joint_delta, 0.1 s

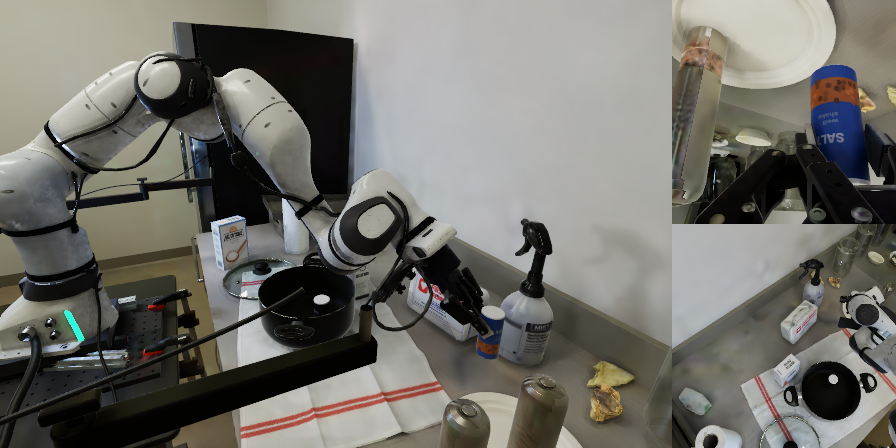R joints -7 53 -32 -90 -26 178 60, 711 -450 175, 41 -59 -70, 81 59 -1, 38. Camera 258 -797 564, 38 85 -36, 91 -41 0

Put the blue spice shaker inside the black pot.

R600430435372499498559463
